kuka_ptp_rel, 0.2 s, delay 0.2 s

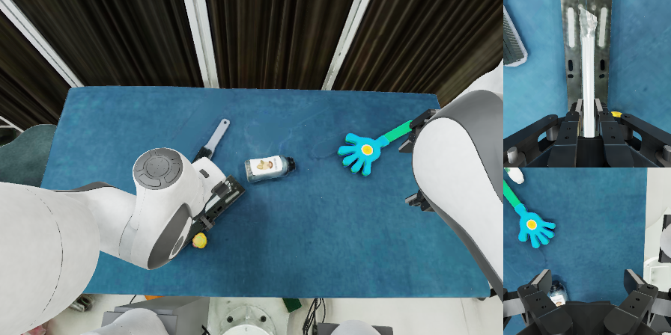R joints -1 -41 -1 -153 0 112 45, 326 -261 312, -1 1 -100, -100 3 1, 85. L joints -11 -4 -12 -171 -6 167 -20, 293 135 56, 1 -1 -100, -68 -73 0, 13. Camera 149 1 775, 36 1 -93, 5 -100 1

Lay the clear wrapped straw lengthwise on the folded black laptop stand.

L: PTP_REL {A1 0.04, A2 0.68, A3 0.21, A4 0.12, A5 0.83, A6 0.55, A7 -0.55}
L: GRIP(13.6)
